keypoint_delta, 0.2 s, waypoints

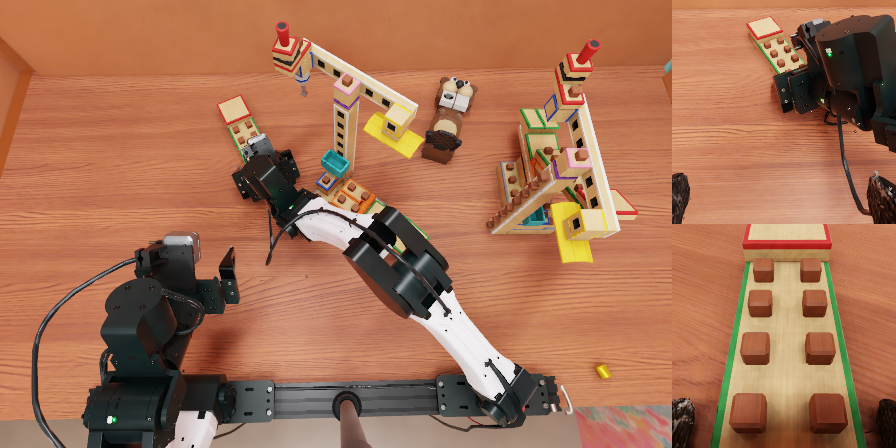R -173 778 429, -40 49 77, 89 0 46, 83. L -209 582 160, 3 52 86, 100 -1 -2, 89. Camera 796, 0 94 34, 100 0 0

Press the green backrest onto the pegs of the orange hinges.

R501502499496503497504502502 L500500500504500500495500500
